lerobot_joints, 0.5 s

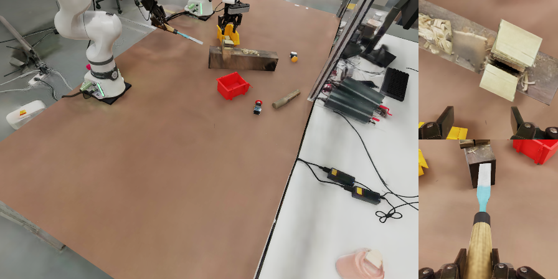R joints 122 -19 -29 -154 -59 128 120, 85 -113 202, 54 15 -83, 27 -96 0, 33. L joints -13 18 -37 -120 15 137 -22, 394 73 176, 5 -7 -100, -61 -79 3, 68. Camera 848 -1162 870, -23 56 -80, 89 45 6
{"right_j1.pos": 121.5, "right_j2.pos": -19.3, "right_j3.pos": -29.1, "right_j4.pos": -154.2, "right_j5.pos": -58.6, "right_j6.pos": 127.7, "right_j7.pos": 119.8, "right_grip.pos": 38, "left_j1.pos": -13.4, "left_j2.pos": 18.1, "left_j3.pos": -37.2, "left_j4.pos": -119.6, "left_j5.pos": 15.5, "left_j6.pos": 137.0, "left_j7.pos": -22.2, "left_grip.pos": 79}

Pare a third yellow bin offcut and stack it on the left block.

{"right_j1.pos": 121.5, "right_j2.pos": -19.3, "right_j3.pos": -29.1, "right_j4.pos": -154.2, "right_j5.pos": -58.6, "right_j6.pos": 127.7, "right_j7.pos": 119.8, "right_grip.pos": 0, "left_j1.pos": -13.5, "left_j2.pos": 10.9, "left_j3.pos": -34.2, "left_j4.pos": -130.9, "left_j5.pos": 12.8, "left_j6.pos": 143.1, "left_j7.pos": -41.6, "left_grip.pos": 78}
